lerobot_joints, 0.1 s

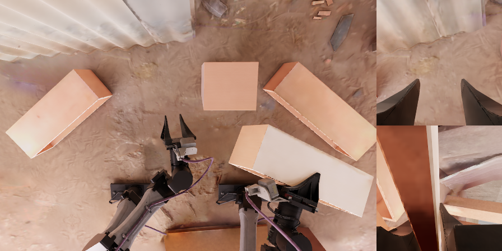R joints -11 42 66 -43 12 -75, 223 -342 369, 87 -37 -32, 22 -30 93, 11. L joints -49 85 39 35 -53 9, 349 41 190, 99 8 -11, 4 -96 -29, 46. Camera 490 -37 999, -20 4 -98, -1 -100 -3
{"right_j1.pos": -10.6, "right_j2.pos": 41.6, "right_j3.pos": 65.6, "right_j4.pos": -43.2, "right_j5.pos": 11.7, "right_j6.pos": -75.0, "right_grip.pos": 13, "left_j1.pos": -48.9, "left_j2.pos": 84.5, "left_j3.pos": 38.9, "left_j4.pos": 34.9, "left_j5.pos": -52.9, "left_j6.pos": 8.5, "left_grip.pos": 53}

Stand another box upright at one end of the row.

{"right_j1.pos": -2.5, "right_j2.pos": 41.6, "right_j3.pos": 71.4, "right_j4.pos": -49.5, "right_j5.pos": 12.3, "right_j6.pos": -64.1, "right_grip.pos": 0, "left_j1.pos": -45.7, "left_j2.pos": 79.4, "left_j3.pos": 33.1, "left_j4.pos": 31.7, "left_j5.pos": -54.9, "left_j6.pos": 16.3, "left_grip.pos": 53}
